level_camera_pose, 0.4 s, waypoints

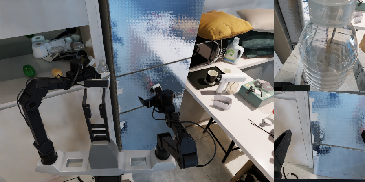R 61 748 786, -51 18 84, 85 -2 53, 101. L -186 682 914, 79 17 59, 60 -1 -80, 62. Camera 1118, 0 68 74, 100 0 0
R515687446449518584585498553101 L453670479579517559560499420062

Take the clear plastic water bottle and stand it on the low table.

R507681456435522573574499567101 L476669476590516540540500408021
